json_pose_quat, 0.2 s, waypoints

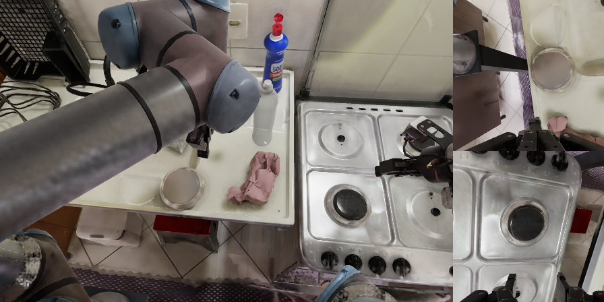R 401 -323 194, 27 31 -91, -14 95 28, 51. L 358 107 304, -37 6 -93, 92 -13 -37, 0. Camera 77 -1 835, 47 10 -88, 11 -99 -5
{"right": {"position": [0.401, -0.323, 0.194], "rotation": [0.147, -0.051, 0.976, 0.151], "gripper": 0.051}, "left": {"position": [0.358, 0.107, 0.304], "rotation": [0.145, -0.743, -0.642, 0.122], "gripper": 0.000}}

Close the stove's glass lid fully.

{"right": {"position": [0.427, -0.343, 0.258], "rotation": [0.230, 0.102, 0.938, 0.237], "gripper": 0.052}}
